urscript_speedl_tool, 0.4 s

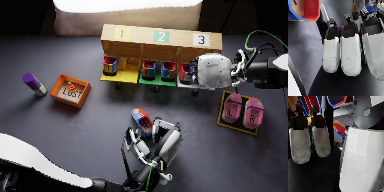R 205 636 356, 0 100 5, 99 0 -10, 43, tips 39 105 69, 43 38 74, 22 73 5, 37 71 -9, 48 71 -25. L 14 689 195, -21 90 38, 86 -1 50, 37, tips 44 -103 71, 44 -39 74, 22 -72 11, 34 -72 -3, 47 -70 -18. Camera 726, 0 92 40, 100 0 0

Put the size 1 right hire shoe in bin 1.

speedl(in_tool([-0.052, 0.003, -0.054, 0.00, -0.01, -0.01]), a=5) # right
rq_move(117) # right
set_thumb([0.000, 0.000, 0.000]) # right
set_index([0.000, -0.002, 0.001]) # right
set_middle([0.000, 0.000, 0.000]) # right
set_ring([0.000, 0.000, 0.000]) # right
set_little([0.000, 0.000, 0.000]) # right
speedl(in_tool([0.037, -0.002, -0.060, 0.01, -0.04, 0.06]), a=5) # left
rq_move(200) # left
set_thumb([0.000, 0.000, 0.000]) # left
set_index([0.000, 0.000, 0.000]) # left
set_middle([0.000, 0.000, 0.000]) # left
set_ring([0.000, 0.000, 0.000]) # left
set_little([0.000, 0.000, 0.000]) # left
